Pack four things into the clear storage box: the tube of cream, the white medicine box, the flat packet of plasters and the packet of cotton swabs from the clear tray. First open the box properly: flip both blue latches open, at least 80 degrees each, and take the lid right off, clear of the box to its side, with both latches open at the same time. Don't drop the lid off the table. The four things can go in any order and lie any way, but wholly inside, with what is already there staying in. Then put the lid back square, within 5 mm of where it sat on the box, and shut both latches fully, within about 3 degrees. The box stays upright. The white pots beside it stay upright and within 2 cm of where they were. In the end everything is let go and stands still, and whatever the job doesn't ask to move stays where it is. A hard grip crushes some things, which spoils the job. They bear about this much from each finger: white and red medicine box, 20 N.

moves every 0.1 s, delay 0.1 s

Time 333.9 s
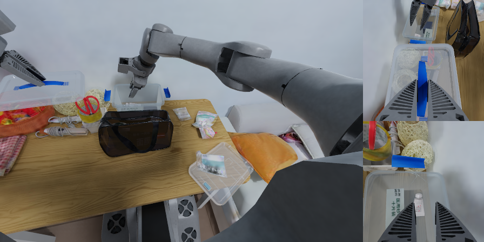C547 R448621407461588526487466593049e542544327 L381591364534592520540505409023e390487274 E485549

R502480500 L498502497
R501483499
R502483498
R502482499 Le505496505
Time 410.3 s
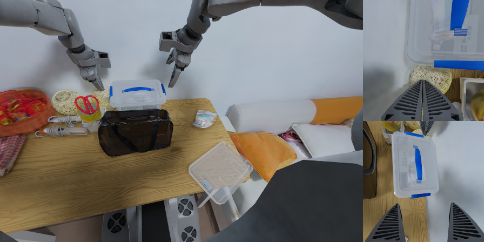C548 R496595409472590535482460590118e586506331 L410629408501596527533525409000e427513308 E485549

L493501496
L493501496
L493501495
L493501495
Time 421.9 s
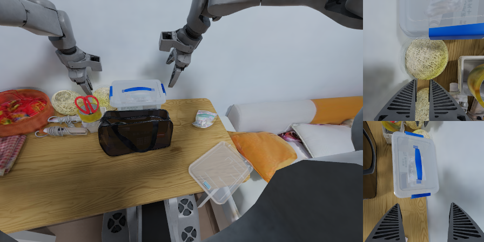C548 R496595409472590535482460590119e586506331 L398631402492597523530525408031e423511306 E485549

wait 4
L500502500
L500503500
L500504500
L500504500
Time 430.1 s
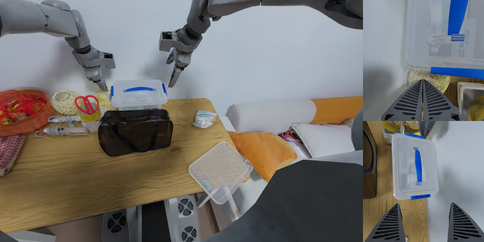C548 R496595409472590535482460590119e586506331 L415630409501597525533523409000e428516308 E485549

L502504501
L500500500
L500500500
L500499500
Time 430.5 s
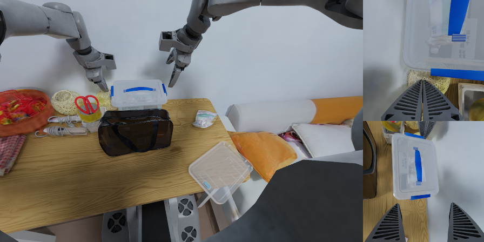C548 R496595409472590535482460590119e586506331 L416631409502597525533524408000e428517308 E485549

hold
hold
L498500501
L498500501
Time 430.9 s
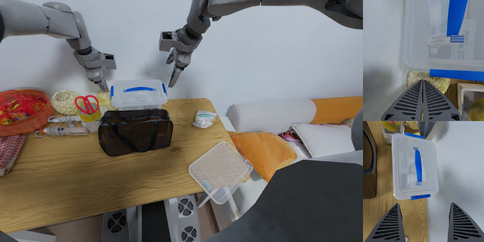C548 R496595409472590535482460590119e586506331 L416631409502597525532523408000e428516308 E485549

L498500501
hold
hold
hold
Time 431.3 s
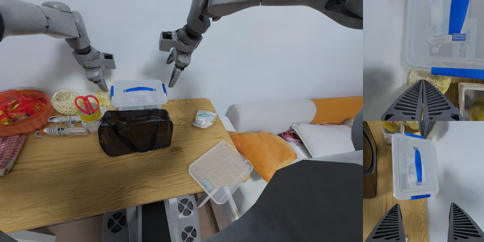C548 R496595409472590535482460590119e586506331 L415631409501597526533524409000e428516308 E485549

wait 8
L498502499
L495502498
L492502497
L491500496
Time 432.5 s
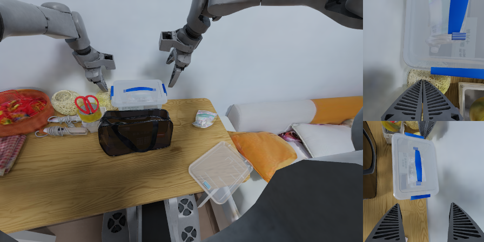C548 R496595409472590535482460590119e586506331 L415631409502597526532524408000e427516308 E485549

L490499495
L489499495
L489498496
L489498496
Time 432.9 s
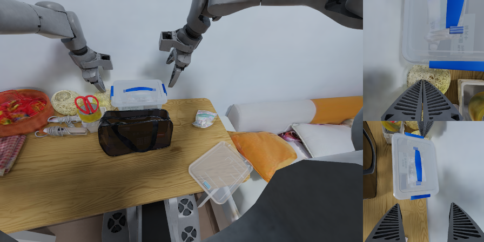C548 R496595409472590535482460590119e586506331 L413631407502597526531524408000e424515307 E485549

L490498496
L490498497
L489498498
L490498498
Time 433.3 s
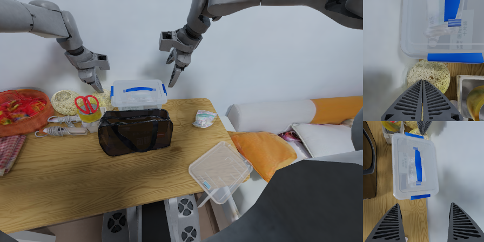C548 R496595409472590535482460590119e586506331 L410631406502597525532523408000e421514306 E485549

L491499497
L491499498
L491499498
L491499497
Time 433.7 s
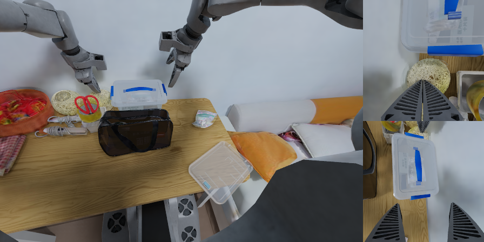C548 R496595409472590535482460590119e586506331 L407631405502597525532524408000e419514305 E485549

L491499496
L490499496
L490499496
L490499496
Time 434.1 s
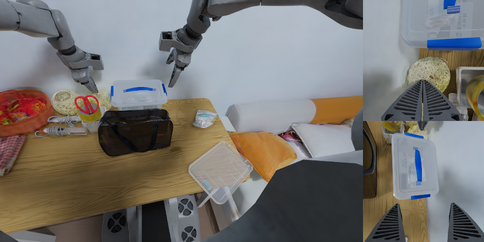C548 R496595409472590535482460590119e586506331 L404631403502597526532524408000e417513304 E485549

L491499496
L491499496
L494499498
L494499498
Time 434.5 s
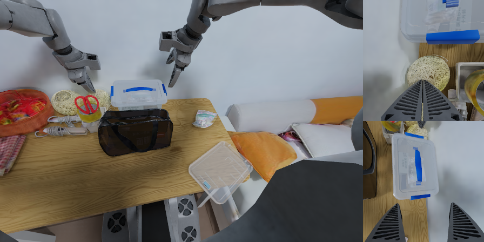C548 R496595409472590535482460590119e586506331 L402630402502597526532524408000e415512303 E485549

L494500497
L494500498
L493500498
L492500497
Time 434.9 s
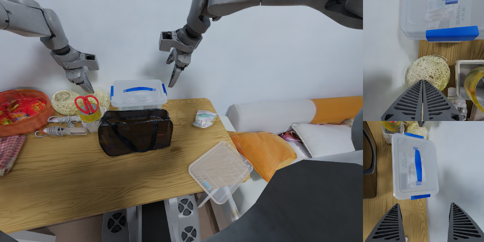C548 R496595409472590535482460590119e586506331 L400630401502597526532524408000e414512302 E485549

L493500497
L496500498
L498500499
L498499499
